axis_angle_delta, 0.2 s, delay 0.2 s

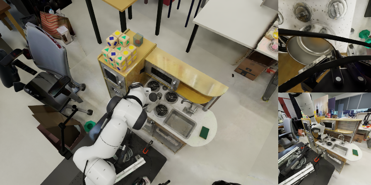R 601 196 86, 10 40 -91, -99 3 -10, 7. Camera 90 -229 1515, 35 30 -89, 65 -76 0

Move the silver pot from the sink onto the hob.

position: -0.1 0.2 -1.5; rotation: -0.04 0.09 1.00 2.2; gripper: 0.0
